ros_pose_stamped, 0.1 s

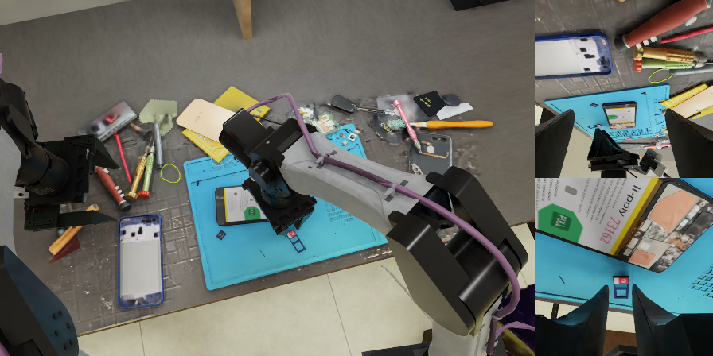R 258 -26 29, 2 2 -100, 41 -91 -1, 21. L 329 256 104, 3 -16 -99, 100 -8 5, 86. Camera 50 38 809, 36 -5 -93, -13 -99 0
right_pose: {position: {x: 0.2578, y: -0.0257, z: 0.0291}, orientation: {x: -0.978, y: -0.209, z: -0.011, w: 0.006}}
right_gripper: {position: 0.0213}
left_pose: {position: {x: 0.3291, y: 0.2561, z: 0.1038}, orientation: {x: 0.732, y: 0.676, z: -0.043, w: 0.072}}
left_gripper: {position: 0.0856}

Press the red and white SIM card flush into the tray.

right_pose: {position: {x: 0.2582, y: -0.0254, z: 0.0291}, orientation: {x: -0.978, y: -0.209, z: -0.012, w: 0.005}}
right_gripper: {position: 0.0192}
left_pose: {position: {x: 0.3292, y: 0.2561, z: 0.1037}, orientation: {x: 0.732, y: 0.676, z: -0.043, w: 0.072}}
left_gripper: {position: 0.0869}
